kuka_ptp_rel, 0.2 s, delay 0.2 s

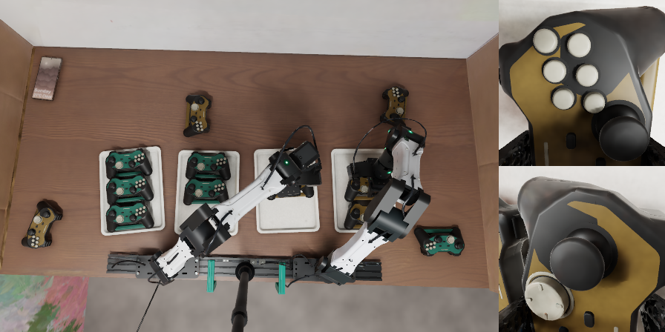R joints -25 127 92 -79 5 -115, 275 -403 46, -41 9 -91, 91 3 -41, 65. L joints -52 128 111 -66 10 33, 275 -129 102, -4 -20 -98, -99 -9 6, 63. Camera 142 8 1147, 17 -1 -99, 2 -100 1

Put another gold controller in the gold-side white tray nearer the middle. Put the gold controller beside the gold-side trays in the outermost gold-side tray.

R: GRIP(24.8)
L: PTP_REL {A1 -0.02, A2 -0.23, A3 -2.53, A4 2.70, A5 0.14, A6 -0.30}
L: GRIP(21.6)
